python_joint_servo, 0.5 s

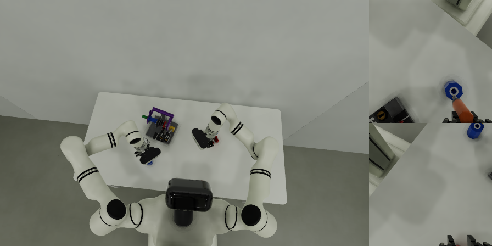R joints 75 88 -119 -67 81 97 -71, 353 -104 192, -8 12 -99, 86 52 0, 25. L joints -62 -64 145 100 -88 -74 80, 299 216 164, 2 0 -100, -57 82 -1, 19. Camera 19 3 1282, 38 0 -92, 3 -100 1
right.servo_j([1.304, 1.544, -2.083, -1.174, 1.418, 1.685, -1.243])
right.gripper.move(0.025)
left.servo_j([-1.086, -1.111, 2.528, 1.744, -1.544, -1.289, 1.401])
left.gripper.move(0.019)

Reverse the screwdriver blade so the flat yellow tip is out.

right.gripper.move(0.026)
left.servo_j([-1.086, -1.114, 2.532, 1.747, -1.546, -1.297, 1.402])
left.gripper.move(0.000)
